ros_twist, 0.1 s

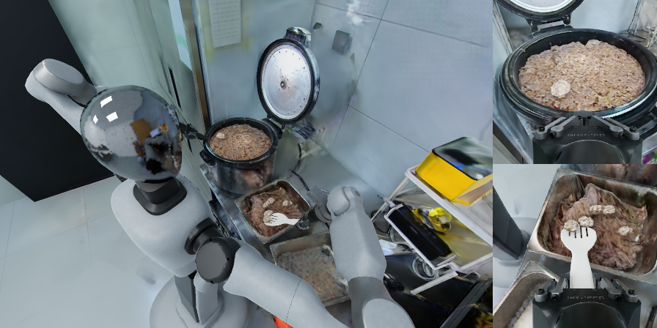R 363 -252 188, -1 39 -92, 100 -1 -2, 34. L 387 344 289, 62 -49 -60, -63 -78 -1, 0. Camera -105 -402 1019, 50 47 -73, 68 -73 0

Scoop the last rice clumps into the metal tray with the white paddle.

right_twist: {linear: {x: 0.001, y: -0.027, z: 0.104}, angular: {x: -0.20, y: -0.01, z: 0.04}}
right_gripper: {position: 0.000}
left_twist: {linear: {x: 0.000, y: 0.000, z: 0.000}, angular: {x: 0.00, y: 0.00, z: 0.00}}
left_gripper: {position: 0.000}
